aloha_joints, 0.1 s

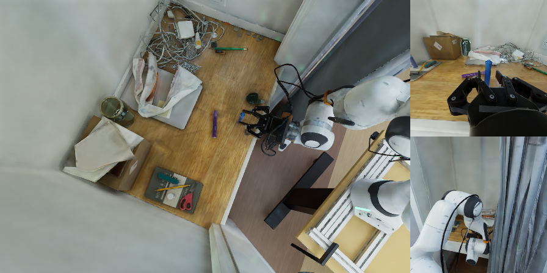R joints -4 36 4 -142 155 100 -2, 579 108 78, 90 41 -13, 42 -91 0, 47. Camera 498 421 1102, 13 -14 -98, -73 -68 0
[-0.076, 0.624, 0.067, -2.483, 2.701, 1.753, -0.031, 0.54]

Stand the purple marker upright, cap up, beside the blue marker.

[-0.085, 0.514, 0.071, -2.556, 2.695, 1.795, -0.004, 0.63]
